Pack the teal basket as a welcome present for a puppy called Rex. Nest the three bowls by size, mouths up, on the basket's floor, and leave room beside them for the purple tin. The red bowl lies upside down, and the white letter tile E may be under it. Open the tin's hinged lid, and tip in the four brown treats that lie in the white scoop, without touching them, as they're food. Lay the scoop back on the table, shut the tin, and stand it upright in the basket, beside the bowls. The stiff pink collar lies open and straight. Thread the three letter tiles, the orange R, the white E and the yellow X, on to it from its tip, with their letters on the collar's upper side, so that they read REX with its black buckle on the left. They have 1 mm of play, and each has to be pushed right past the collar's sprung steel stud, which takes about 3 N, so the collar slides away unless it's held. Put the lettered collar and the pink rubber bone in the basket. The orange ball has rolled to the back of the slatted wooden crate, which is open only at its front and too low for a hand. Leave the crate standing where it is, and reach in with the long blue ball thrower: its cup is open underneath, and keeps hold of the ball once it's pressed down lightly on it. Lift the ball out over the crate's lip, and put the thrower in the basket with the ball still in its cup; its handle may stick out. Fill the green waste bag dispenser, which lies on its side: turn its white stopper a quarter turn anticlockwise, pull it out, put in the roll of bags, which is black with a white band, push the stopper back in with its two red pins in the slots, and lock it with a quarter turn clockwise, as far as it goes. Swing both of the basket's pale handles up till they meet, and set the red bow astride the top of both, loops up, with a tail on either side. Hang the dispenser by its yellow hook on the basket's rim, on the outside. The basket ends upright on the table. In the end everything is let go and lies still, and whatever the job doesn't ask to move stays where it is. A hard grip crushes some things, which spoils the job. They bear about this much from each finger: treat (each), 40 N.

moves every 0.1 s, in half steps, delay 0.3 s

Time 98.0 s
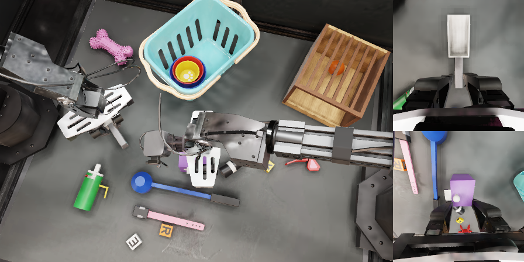C573 R500667286501600499499501600049 L445666303501600500418500443026

R461356562505518515490
R458362585508526517490
R470366603508532517490
R485376608507534513490
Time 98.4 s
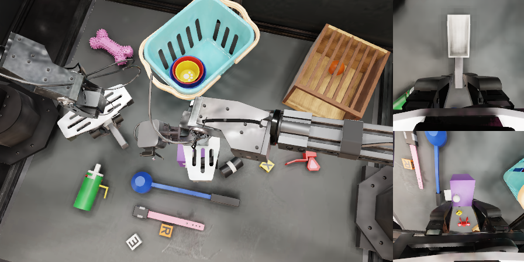C573 R498651289501600499502501600049 L445666303501600500418500443026

R502390608507534513490
R512398610507536513490
R519422611507536513490
R521442610507536511490
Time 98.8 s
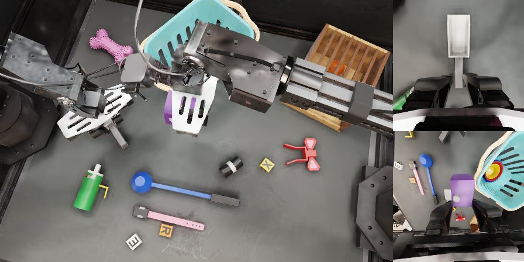C573 R495631308494600503522498598049 L445666303501600500418500443026

R523468610506536509490
R525490609504536507490
R530512608503536505490
R535530601503534503490
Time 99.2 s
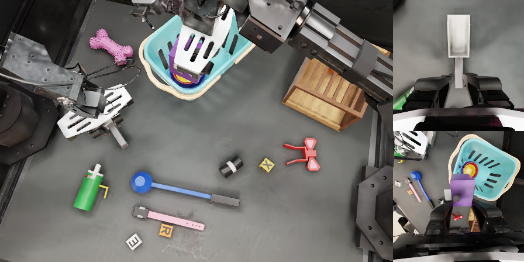C573 R499623327491599507543497590049 L445666303501600500418500443026

R534542589503530503490
R527550576502526502490
R520564553500520498490
R517576539497514497490
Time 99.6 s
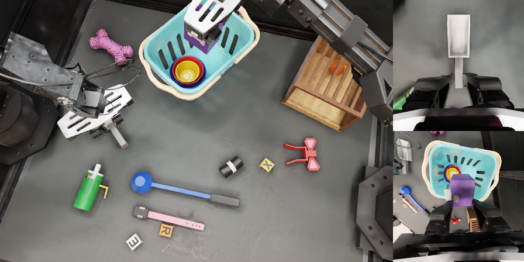C573 R505629345492599509560497580049 L445666303501600500418500443026

R507586521495508495490
R503588512494506493490
R501590504494502493490
R500588500494502493490
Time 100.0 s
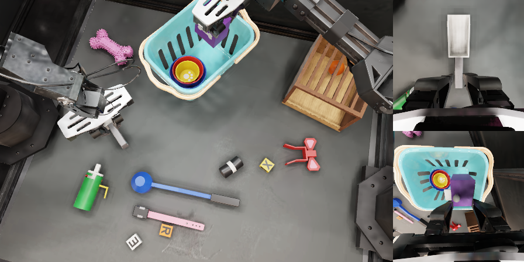C573 R509644353496600507567497574049 L445666303501600500418500443026

R498564500
R498544502497502497490
R498522502
R497510503
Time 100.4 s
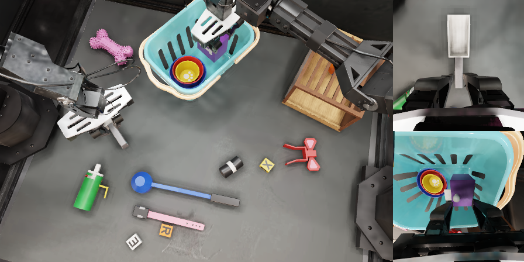C573 R509661353501600502568497574049 L445666303501600500418500443026

R493500506
R495502505
hold
R498494502
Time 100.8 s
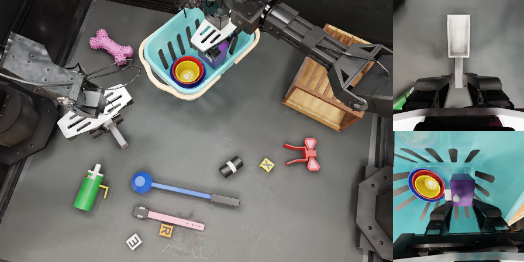C573 R509666353503600501568497574049 L445666303501600500418500443026

R498494500
R498494500
R498494500
R498494500
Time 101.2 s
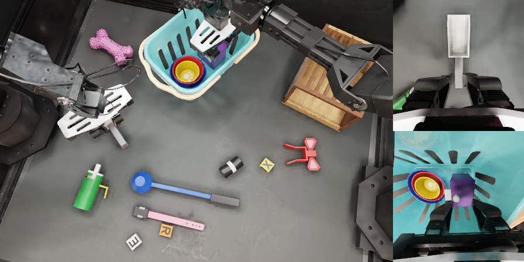C573 R509666354502600501568497573049 L445666303501600500418500443026

R500494502
R500494502
R500494502
R498494500
hold
R498496500
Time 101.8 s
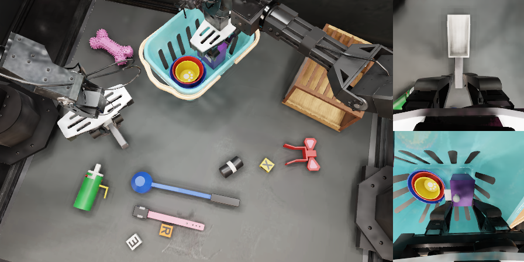C573 R509666354502600501568497573049 L445666303501600500418500443026

R500496500
R498494500
R498496500
hold
R500496500
hold
hold
R498496500
R498496500
hold
R498496500
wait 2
R500498500500500502514 L512480518500496500529
R500498500500500502514 L524458534502494500529
R500474500502500502511 L532424562502488500518
R500454498 L534404580500486498500
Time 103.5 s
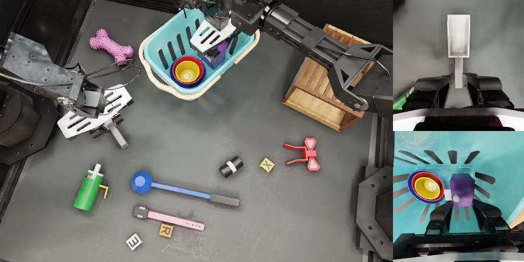C573 R509666354502600502568497573050 L445666304500600500418500443038

R500422500502500502500 L520394590500484498500
R497396503503500505500 L506396591500484500500
R483396489506496509500 L495412589500484498500
R470404478508492510500 L491430588500484498500
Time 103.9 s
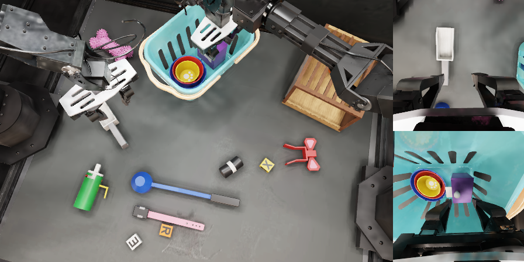C573 R509660354502600502569497573061 L450652316500600500422500437055

R439436446512482516500 L490460590500484498500
R409464414515472519500 L490480592502486498500
R396482384515466521500 L490512594502486498500
R399494369513464522500 L490536594500484500500
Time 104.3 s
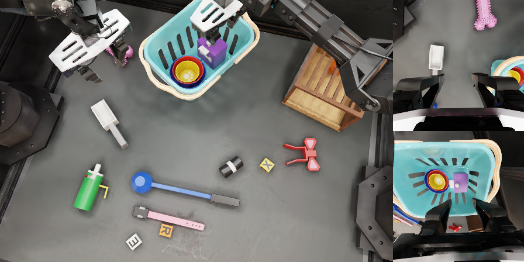C573 R506644352497600507567497574061 L448640331500600500428500430055

R414496365512466524500 L485564596500484500500
R425498365512466524500 L476584594500486500500
R438500360512468524500 L460598589500484500500
R447502356510468524500 L447602582500484500500
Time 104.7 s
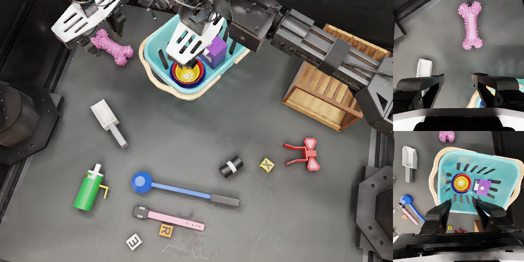C573 R489641331480597514552499585061 L446645347500600501435500424055

R460502351508468525500 L450582560500488500500
R470504347506468525500 L460560542500490500500
R483506379504474520500 L478532519
R492510410503482514500 L490514508
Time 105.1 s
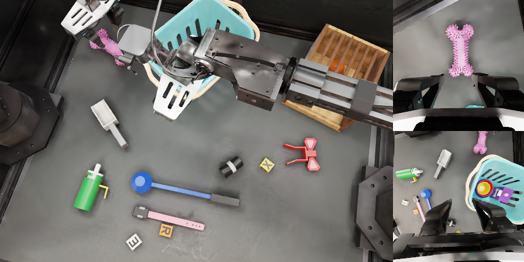C573 R480638307463592515535499594061 L439661362500600501441501419055

R500516455501490506500 L494506501
R501518479 L496504499
R500518492 L496504499
R501518494 L496502499
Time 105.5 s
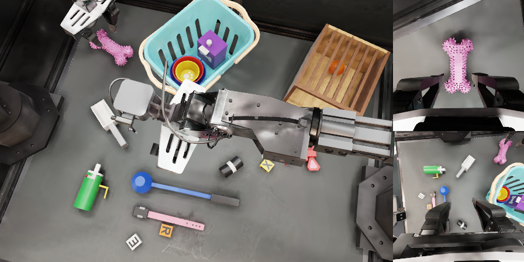C573 R478637290451586512523500597061 L437664364500600501443501418055

R498516492
R498516492
R499514494
R499516494
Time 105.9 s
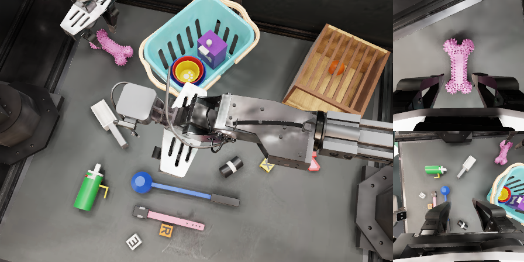C573 R478637290451586512523500597061 L436665364500600501443501418055

R499514496
R499512496
R500510500
R500506500
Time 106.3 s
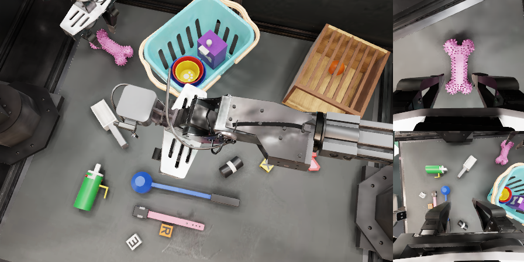C573 R478638289451586511523500597061 L436665364500600501443501418055

hold
hold
hold
hold
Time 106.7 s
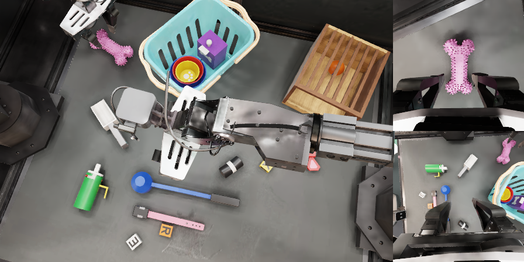C573 R478639289451587511522500597061 L436665364500600501443501418055

hold
L502522500
L502542500500502500500
L500548498
L500542498
L500538498
L500536500
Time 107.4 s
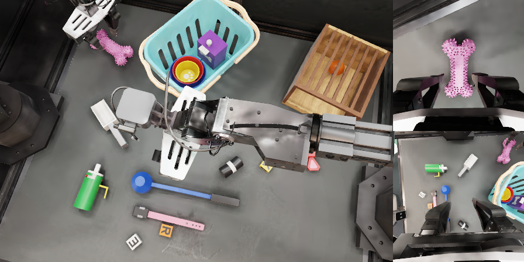C573 R478639289451587511523500597061 L436670364500600501443501418055

L500524500
L500512500
L500506500
L500504498
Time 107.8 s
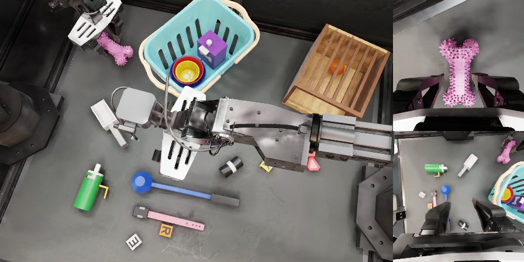C573 R478639289451587511523500597061 L437675364500600501443501418055

hold
hold
L500500500500500500460
L498500500500500500460
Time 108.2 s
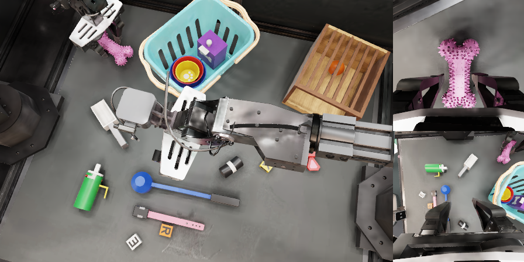C573 R478639289452587511523500597061 L436676364500600501442501418055

L498500500500500500460
L500500500500500500474
L500500500500500500477
L500500500500500500477
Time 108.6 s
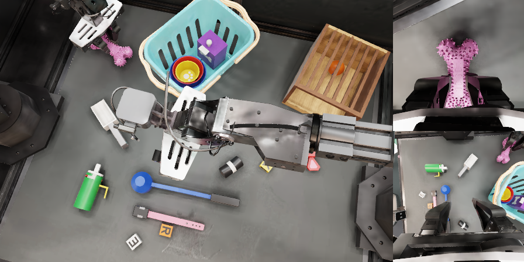C573 R478639289452587511523500597061 L436676364500600500442500418024

L500500500500500500477
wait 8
L500468500
L500436500
L505388503
L508356506
L513348505
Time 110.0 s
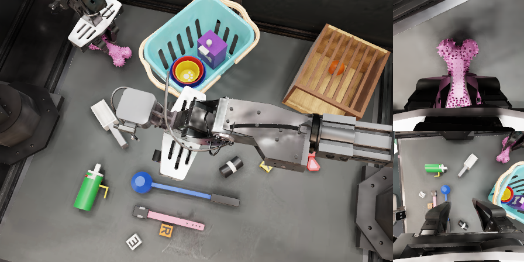C573 R478639289452587511522500597061 L435673363499600499443499418023

L521354501
L548378495502506498490
L572398490503508497490
L606430480503510497490
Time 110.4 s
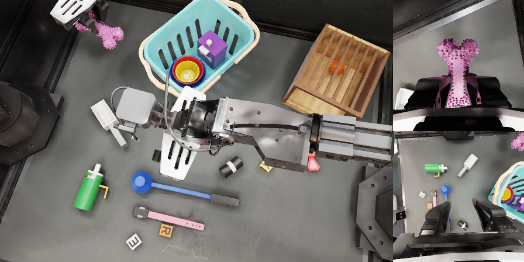C573 R478639289452587511522500597061 L436650364499600499443499418023

L631456473502512498490
L642478458502516498490
L646490447501516496490
L637500432501514496490
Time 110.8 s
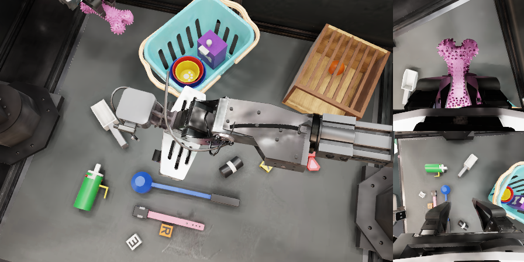C573 R478639289452587511522500597061 L451637361499600500439499421023

L627506424501512496490
L605520429501510496490
L588532437501510496490
L562550457501506496490
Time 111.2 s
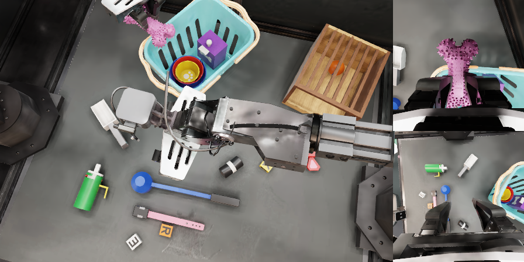C573 R478639289452587511522500597061 L474639351499600500433499426023

L547562471
L527574484
L512588489
L506570492
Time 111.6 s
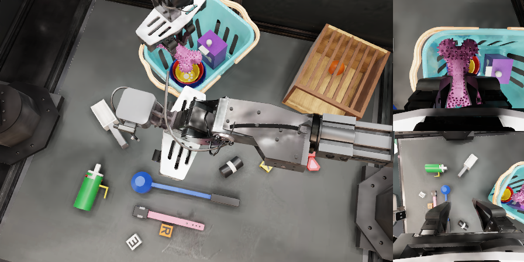C573 R478639289452587511522500597061 L486648343500600500430500429023

L505550493
L505528495
L505516495
L503512495
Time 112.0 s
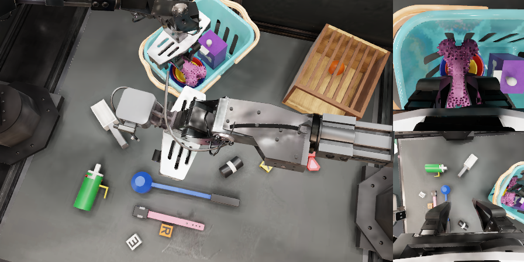C573 R478639289452587511522500597061 L487662342500600500430500429023

L505510495
L503504495
L503498497
L503494495
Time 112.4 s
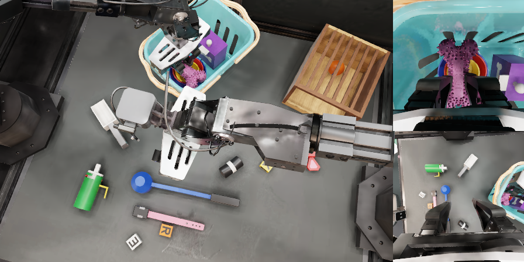C573 R478639289452587511522500597061 L487666342500600500430500429023

L503494495
L503494495
L503494495
L503494495
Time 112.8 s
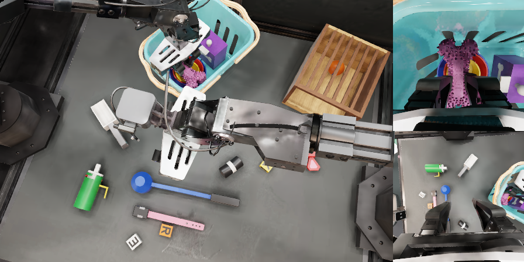C573 R478639289452587511522500597061 L487666342500600500430500429023

L503494497
L504494499
L502494502
L502494500
L504494499
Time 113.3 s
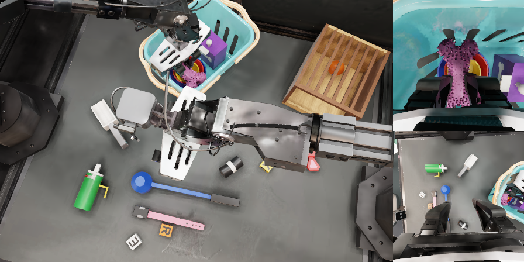C573 R478639289452587511522500597061 L487666341500600500430500429023

L502496502
L500496502
L502496500
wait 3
R525476494 L500498500500500500517
R549452489 L500498500500502500517
R582416480 L500478500500500500514
R601398475 L500456502
R589414478 L500424502
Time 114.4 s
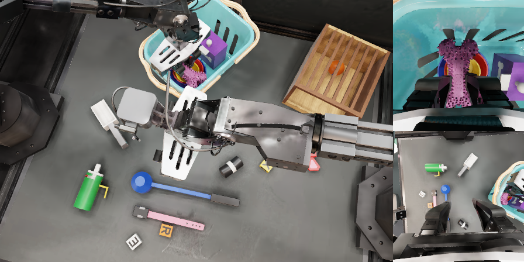C573 R481636289452587511523500597061 L487666341501600501430501429037

R568440483 L502404500
R541478489 L502390498
R519494494 L502382500
R509506496 L497402495502504502500
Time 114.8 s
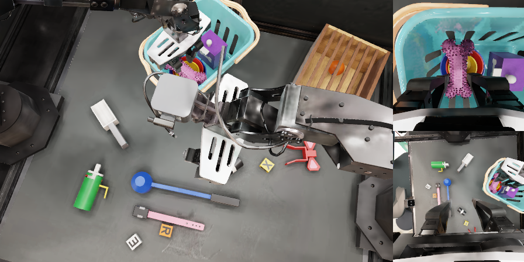C573 R495619285450586512523500597061 L487655342500600501430501429039

R507506496 L492422492506508501500
R507506496 L472454477524520505500
R505506495 L455474463539530508500
R504504499 L429496438558550514500
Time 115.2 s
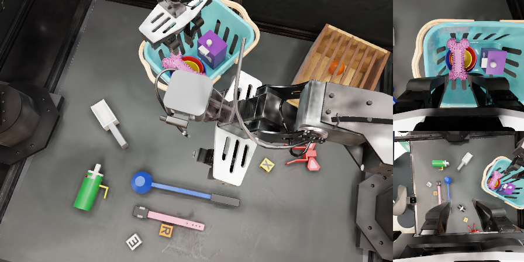C573 R496618285451586512523500597061 L486637341500600502429502429039

R502502498 L411510424573562516500
R502500498 L418514428576572510500
L436510443572576500500
L455510455562576494500
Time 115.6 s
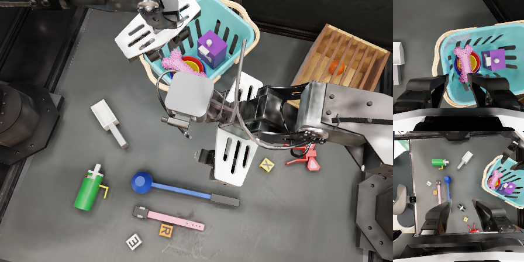C573 R497619285451587511523500597061 L475633331500594533413516453039

L468508456556576492500
L478512448548576493500
L487518441544574496500
L495524433538572498500
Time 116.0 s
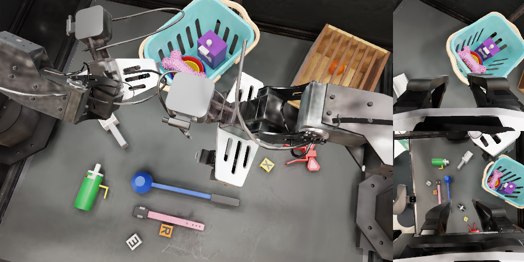C573 R497619285451587511523500597061 L466633320527575561405530505039

L503526430533570499500
L503532413529574502500
L500538400527578502500
L485546387528582504500
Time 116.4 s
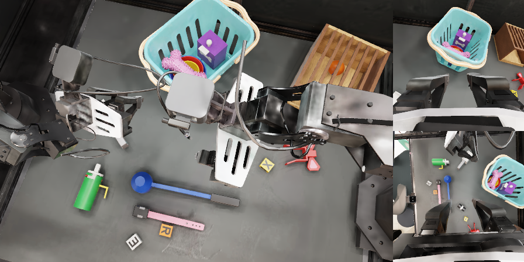C573 R497619285451587511523500597061 L465634307557560556419529551039

L474552383528584506500
L456556385530586506500
L442560388530586508500
L438566397530582508500
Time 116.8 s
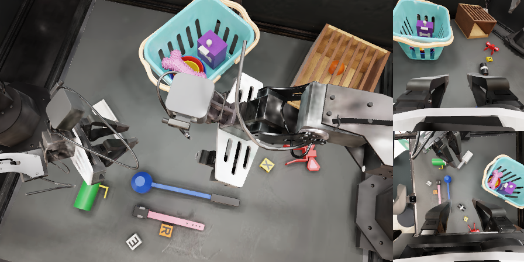C573 R497619285451587511523500597061 L463639287579554529454522586039

L438572405528578506500
L469574425526562505500
L498576437523546503500
L544582459517526502500
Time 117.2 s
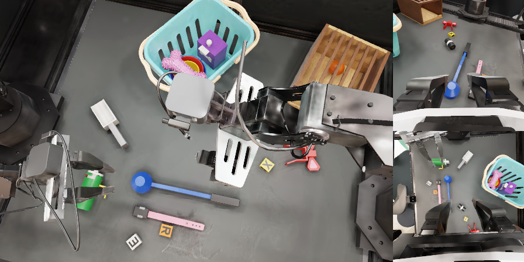C573 R497619285451587511522500597061 L453647267584553494502509600039

L575590477513512503500
L574582494512504506500
L555570500510504506500
L530548504507504505500
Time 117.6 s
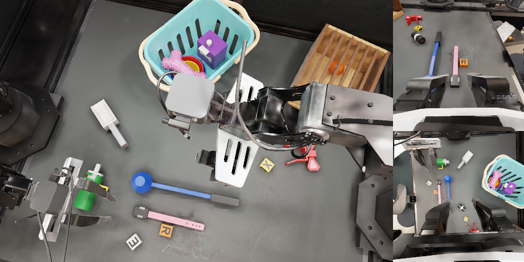C573 R497619285451587511522500597061 L457658256582554480522503598039

L514530507507502503500
L504520507507500503500
L502518508505498503500
L502520510505498503500
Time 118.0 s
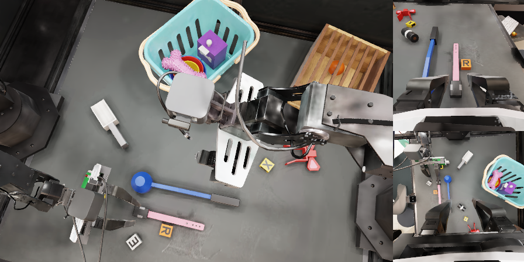C573 R497619285451587511522500597061 L463665256580556479524501597039

L500520510505498503500
L502512508
L501506506
L501504506
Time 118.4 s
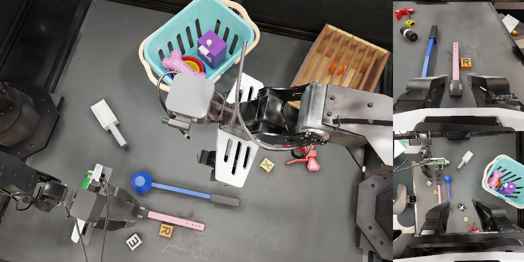C573 R497619285451587511522500597061 L463667256580557480524500597039

hold
hold
hold
hold
